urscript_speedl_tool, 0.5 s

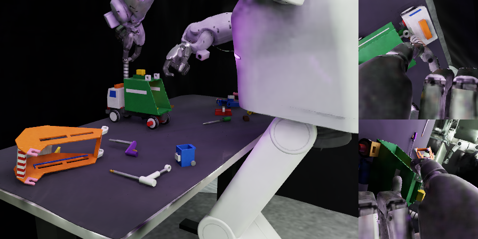R -11 156 1255, 3 54 -84, 76 -56 -33, 25, tips -39 -78 199, -35 -109 197, -18 -75 99, 1 -78 91, 19 -87 80. L -193 108 1221, -49 86 12, 20 -2 98, 16, tips -41 83 194, -40 107 194, -17 75 101, 3 76 93, 21 82 84. Camera 338, 0 26 97, 100 0 0

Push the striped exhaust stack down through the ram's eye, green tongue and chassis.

speedl(in_tool([0.000, 0.000, 0.000, 0.00, 0.00, 0.00]), a=5) # right
rq_move(180) # right
set_thumb([0.000, 0.000, 0.000]) # right
set_index([0.000, 0.000, 0.000]) # right
set_middle([0.000, 0.000, 0.000]) # right
set_ring([0.000, 0.000, 0.000]) # right
set_little([0.000, 0.000, 0.000]) # right
speedl(in_tool([-0.008, 0.000, 0.013, 0.00, 0.00, 0.00]), a=5) # left
rq_move(255) # left
set_thumb([0.000, 0.000, 0.000]) # left
set_index([0.000, 0.000, 0.000]) # left
set_middle([0.000, 0.000, 0.000]) # left
set_ring([0.000, 0.000, 0.000]) # left
set_little([0.000, 0.000, 0.000]) # left
